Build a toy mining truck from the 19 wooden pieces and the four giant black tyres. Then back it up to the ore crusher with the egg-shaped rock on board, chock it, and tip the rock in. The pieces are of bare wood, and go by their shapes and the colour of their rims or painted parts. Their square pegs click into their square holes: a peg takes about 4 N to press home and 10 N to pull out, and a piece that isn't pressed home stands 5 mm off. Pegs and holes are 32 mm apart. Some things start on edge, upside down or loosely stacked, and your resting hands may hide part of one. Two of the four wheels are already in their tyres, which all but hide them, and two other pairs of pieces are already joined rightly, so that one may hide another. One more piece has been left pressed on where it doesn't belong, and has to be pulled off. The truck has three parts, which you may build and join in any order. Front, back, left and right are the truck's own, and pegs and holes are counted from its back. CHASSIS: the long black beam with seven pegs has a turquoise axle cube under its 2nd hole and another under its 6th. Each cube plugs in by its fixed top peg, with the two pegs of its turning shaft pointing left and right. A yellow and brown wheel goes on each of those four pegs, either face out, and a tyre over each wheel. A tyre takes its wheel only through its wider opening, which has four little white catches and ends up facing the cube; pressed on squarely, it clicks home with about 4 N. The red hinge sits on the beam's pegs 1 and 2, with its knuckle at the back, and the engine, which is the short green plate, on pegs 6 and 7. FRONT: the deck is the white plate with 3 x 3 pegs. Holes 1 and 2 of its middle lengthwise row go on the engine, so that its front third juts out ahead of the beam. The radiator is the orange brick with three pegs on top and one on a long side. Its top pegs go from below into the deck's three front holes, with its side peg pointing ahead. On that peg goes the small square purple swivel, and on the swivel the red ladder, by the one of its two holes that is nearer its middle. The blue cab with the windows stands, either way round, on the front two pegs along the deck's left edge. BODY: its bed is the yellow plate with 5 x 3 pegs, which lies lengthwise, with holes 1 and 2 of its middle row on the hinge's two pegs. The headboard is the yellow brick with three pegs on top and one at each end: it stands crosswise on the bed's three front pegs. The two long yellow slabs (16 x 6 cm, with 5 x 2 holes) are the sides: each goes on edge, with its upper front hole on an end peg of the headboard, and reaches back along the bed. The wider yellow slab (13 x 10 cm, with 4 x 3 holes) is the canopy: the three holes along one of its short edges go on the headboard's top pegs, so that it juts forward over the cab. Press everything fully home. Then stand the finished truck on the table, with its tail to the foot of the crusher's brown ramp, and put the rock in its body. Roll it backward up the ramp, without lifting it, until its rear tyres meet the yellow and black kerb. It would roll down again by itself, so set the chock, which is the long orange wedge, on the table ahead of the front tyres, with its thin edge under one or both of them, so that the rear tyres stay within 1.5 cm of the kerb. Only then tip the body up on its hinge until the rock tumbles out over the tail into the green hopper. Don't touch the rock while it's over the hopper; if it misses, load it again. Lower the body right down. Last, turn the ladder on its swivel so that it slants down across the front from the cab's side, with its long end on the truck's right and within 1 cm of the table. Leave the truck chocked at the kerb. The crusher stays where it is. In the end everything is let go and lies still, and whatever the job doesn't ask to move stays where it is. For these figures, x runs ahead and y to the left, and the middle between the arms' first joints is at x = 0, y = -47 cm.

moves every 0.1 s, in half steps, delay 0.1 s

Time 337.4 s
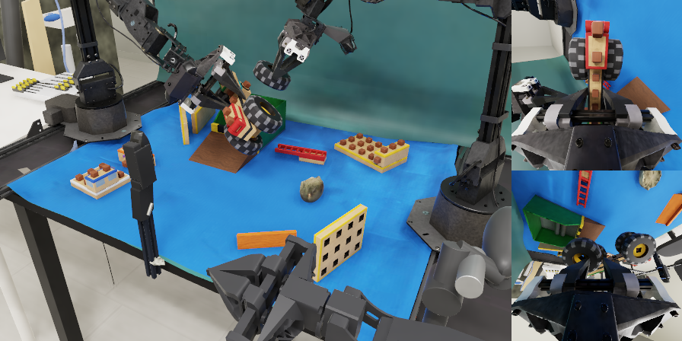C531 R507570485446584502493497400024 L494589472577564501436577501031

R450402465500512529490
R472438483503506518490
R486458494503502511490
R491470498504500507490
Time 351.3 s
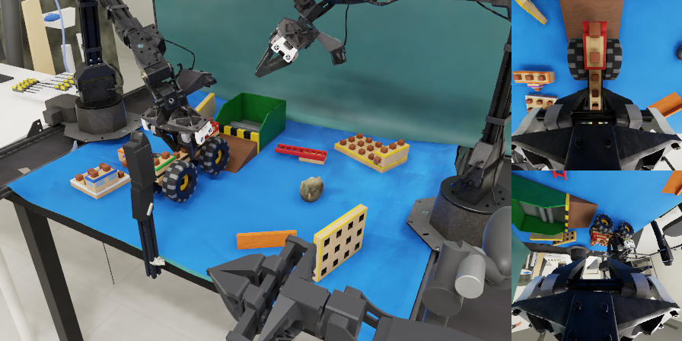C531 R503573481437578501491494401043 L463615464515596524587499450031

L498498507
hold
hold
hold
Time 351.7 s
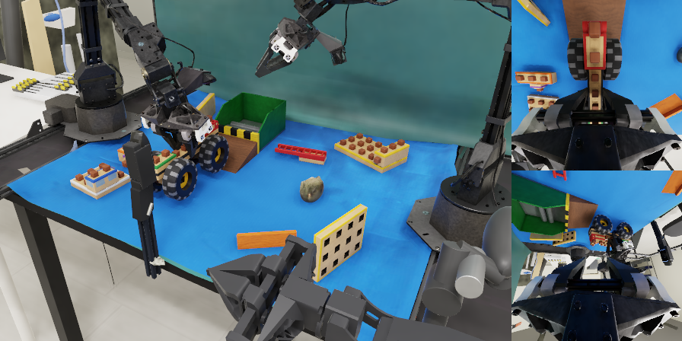C531 R503573481437578501491494401043 L463615465515596524587499451031

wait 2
L500506500
L500512500
L502518499
L502520499
L500522500
L500524500
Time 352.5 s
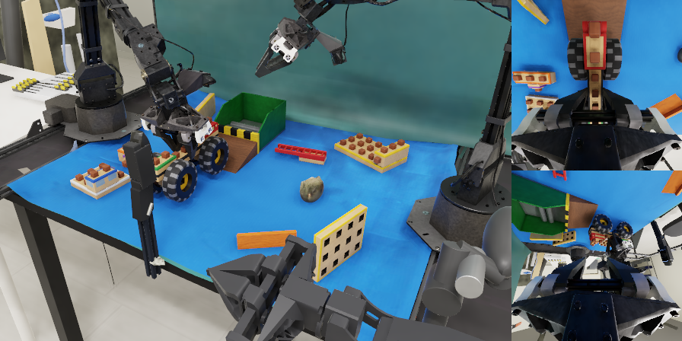C531 R503573481437578501491494401043 L463616465515596523587498451031

L501522502
L500520500
L501516502
L500516500
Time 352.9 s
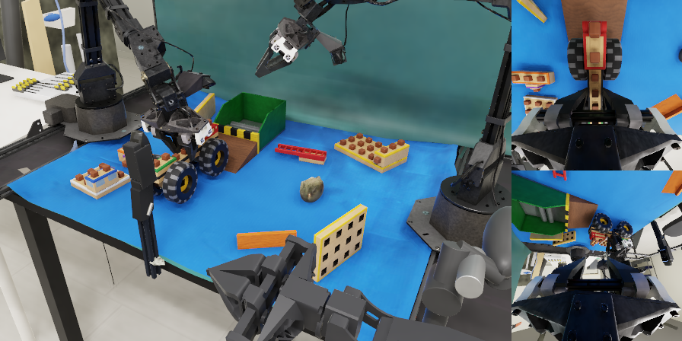C531 R503573481437578501491494401043 L463617465515596523587498451031

L501514502
L501514502
L500510500
L502506499
hold
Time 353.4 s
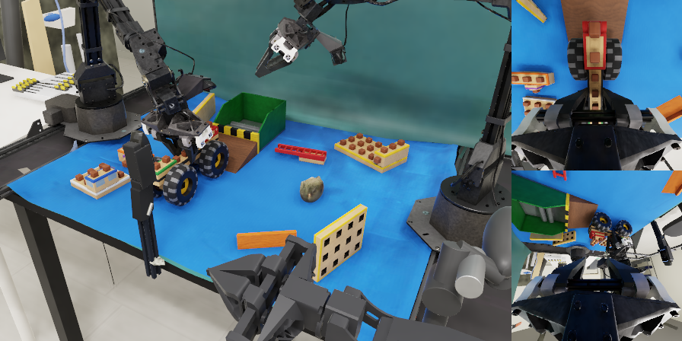C531 R503573481437578501491494401043 L463619465515596524587499451031

hold
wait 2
L499502498500500500517
L499502498500500500517
L499500498500500500515
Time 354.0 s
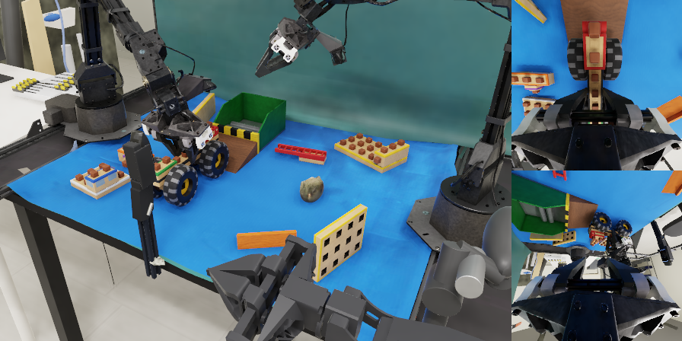C531 R503573481437578501491494401043 L463619465515596524587499451045

hold
hold
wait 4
L496478495
L492456488
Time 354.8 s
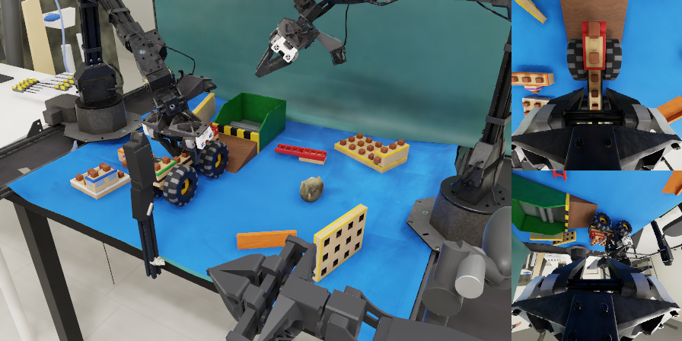C531 R503573481437578501491494401043 L463618465515596525587499451047

L489438483
L487430479
L491448484
L495470491
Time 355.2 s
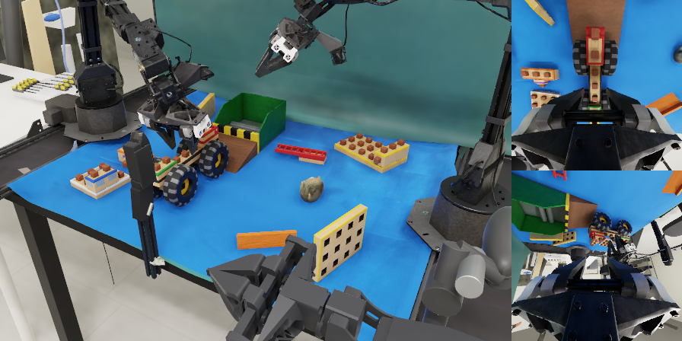C531 R503573481437578501491494401043 L462610463514596526588500452047

L496484495
L496488495
L496488495
L499490496
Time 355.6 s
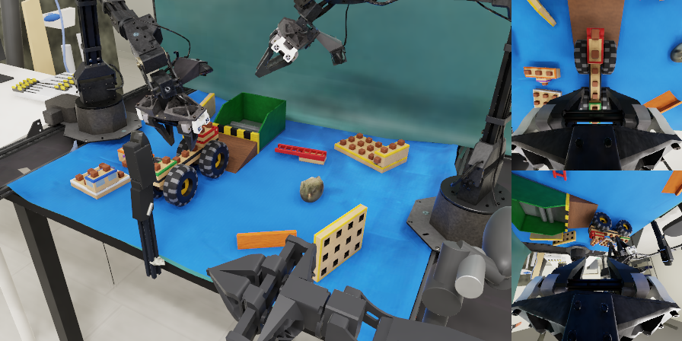C531 R503573481437578501491494401043 L462608463514596525588500452047

L498496499
hold
hold
hold
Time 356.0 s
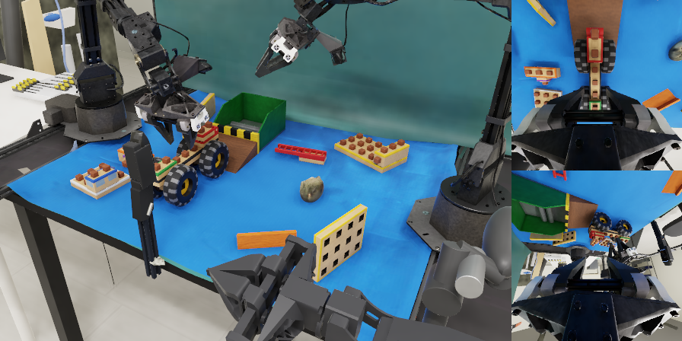C531 R503573481437578501491494401043 L462608462515596525587499451047

hold
L482494503500518500513
L462488507500538500513
L435492513501564502507
L417502516502580501500
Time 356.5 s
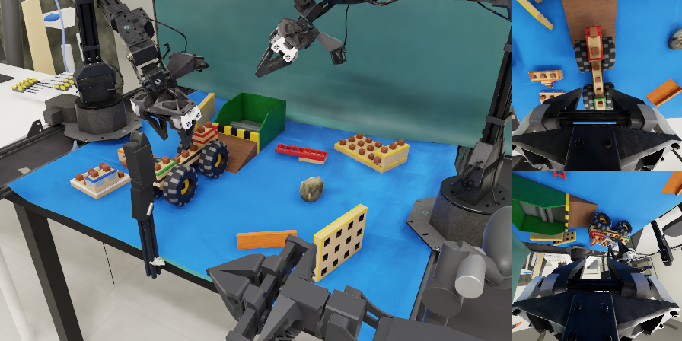C531 R503573481437578501491494401043 L456605463519596520575499434060

L410514519502586501500
L408520519502588501500
L408528521502588501500
L408530521502588501500
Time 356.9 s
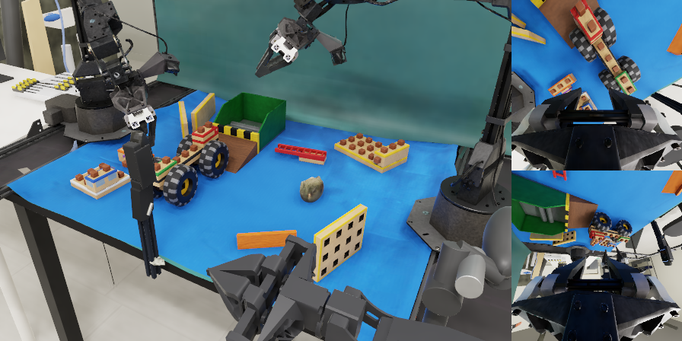C531 R503573481437578501491494401043 L438607466527596505521499402060

L408536521503588503500
L408538521505588503500
L406546522505588503500
L404552522503588503500
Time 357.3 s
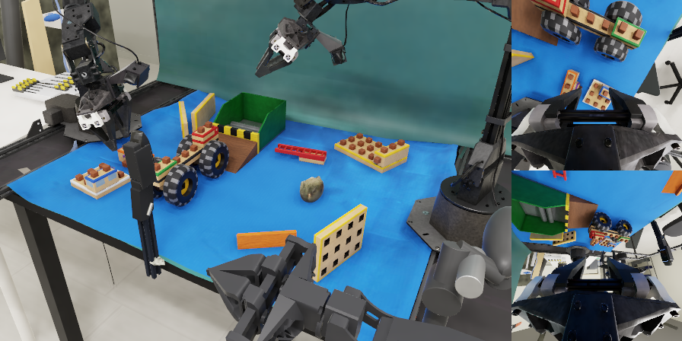C531 R503573481437578501491494401043 L424611468526596492471500404060

L426552518503566503500
L450550515503544503500
L476538511504522501500
L490524509504508501500
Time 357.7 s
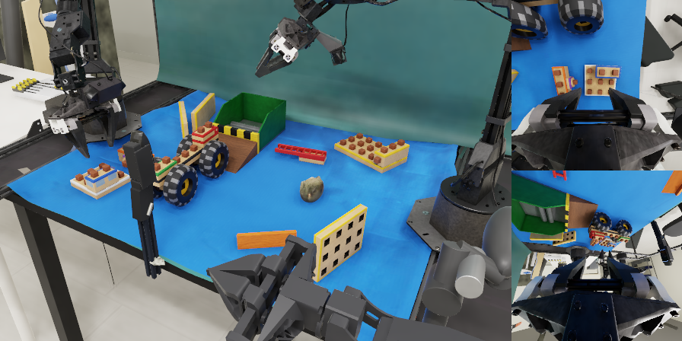C531 R503573481437578501491494401043 L413617470521596484441499419060

L496518507
L498516509
L498516509
L498516509
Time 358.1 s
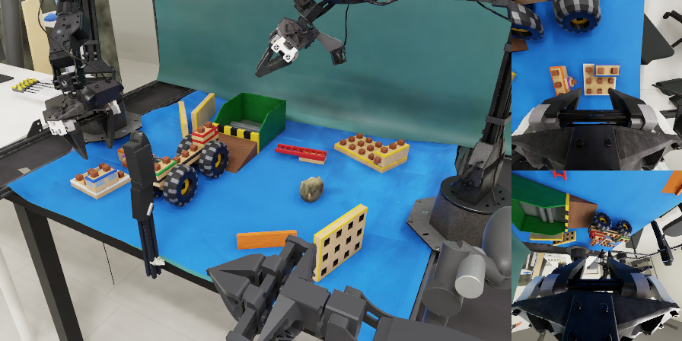C531 R503573481437578501491494401043 L413617470521597484440499420060

L500512506
L499508504
L501504502
hold
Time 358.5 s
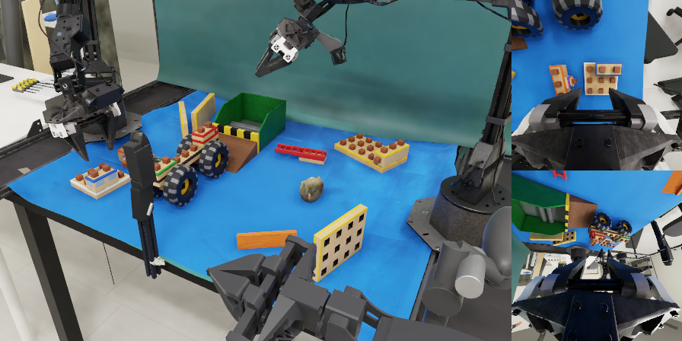C531 R503573481437578501491494401043 L413619471520597485440500420060

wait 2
L504514499
L507526496
L508532493
L511532495
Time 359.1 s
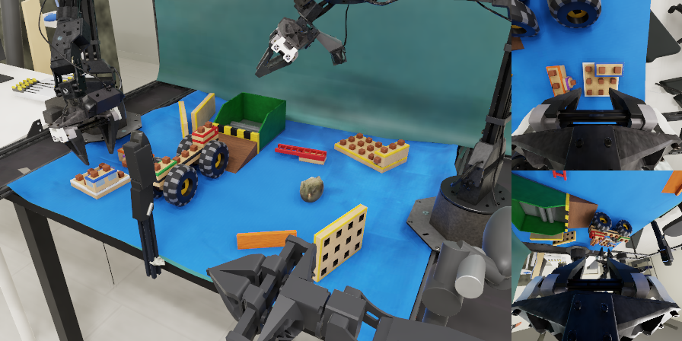C531 R503573481437578501491494401043 L413622470520597486439501421060

L510528497
L508516500
L508512498
L508512498
